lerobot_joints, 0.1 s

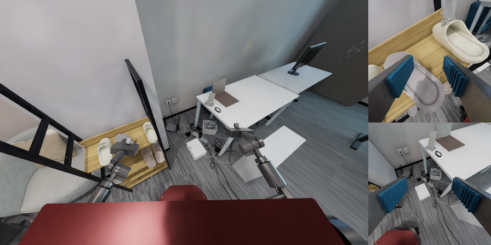R joints 115 -88 72 78 -8 -53 -158, 529 -369 557, 77 0 -64, 0 -100 0, 74. L joints -74 -94 104 -99 38 36 -21, 464 385 493, 80 12 -58, -4 -97 -25, 45. Torso joints 388. Base. Camera 60 -2 1190, 64 -1 -77, -2 -100 0
{"right_j1.pos": 114.7, "right_j2.pos": -88.0, "right_j3.pos": 71.9, "right_j4.pos": 78.0, "right_j5.pos": -7.6, "right_j6.pos": -53.2, "right_j7.pos": -157.9, "right_grip.pos": 100, "left_j1.pos": -74.3, "left_j2.pos": -94.1, "left_j3.pos": 104.4, "left_j4.pos": -99.1, "left_j5.pos": 38.2, "left_j6.pos": 36.5, "left_j7.pos": -20.8, "left_grip.pos": 61, "t1.pos": 388.0, "forward.pos": 0.0, "left.pos": 0.0, "turn_left.pos": 0.0}

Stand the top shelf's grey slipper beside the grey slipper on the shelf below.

{"right_j1.pos": 114.7, "right_j2.pos": -88.0, "right_j3.pos": 71.9, "right_j4.pos": 78.0, "right_j5.pos": -7.6, "right_j6.pos": -53.2, "right_j7.pos": -157.9, "right_grip.pos": 100, "left_j1.pos": -73.0, "left_j2.pos": -99.0, "left_j3.pos": 102.0, "left_j4.pos": -95.0, "left_j5.pos": 56.1, "left_j6.pos": 33.0, "left_j7.pos": -20.8, "left_grip.pos": 61, "t1.pos": 388.0, "forward.pos": 0.0, "left.pos": 0.0, "turn_left.pos": 0.0}
